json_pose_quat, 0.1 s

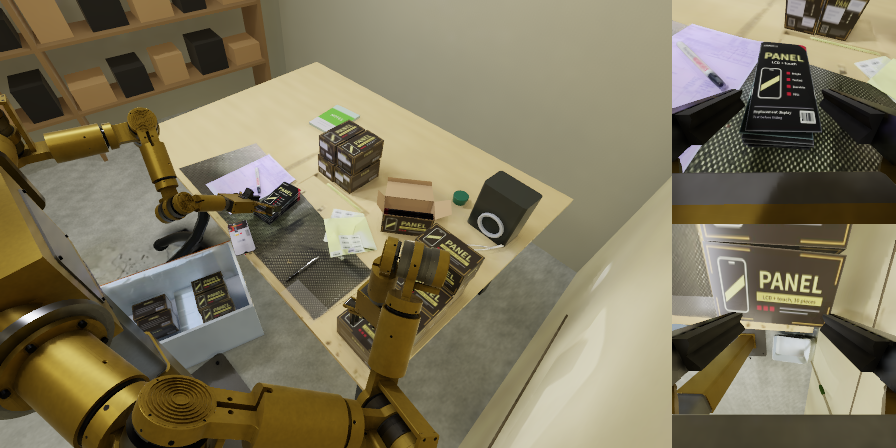R 435 -450 133, 1 3 -100, 0 -100 -3, 91. L 582 174 46, 77 10 -63, 20 -98 8, 91. Camera 133 -643 983, 45 47 -76, 72 -69 0
{"right": {"position": [0.435, -0.450, 0.133], "rotation": [0.016, -1.000, -0.001, -0.004], "gripper": 0.091}, "left": {"position": [0.582, 0.174, 0.046], "rotation": [0.006, -0.897, -0.110, -0.428], "gripper": 0.091}}

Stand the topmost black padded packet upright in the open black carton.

{"right": {"position": [0.435, -0.450, 0.134]}, "left": {"position": [0.583, 0.173, 0.045], "rotation": [0.000, -0.897, -0.113, -0.428]}}
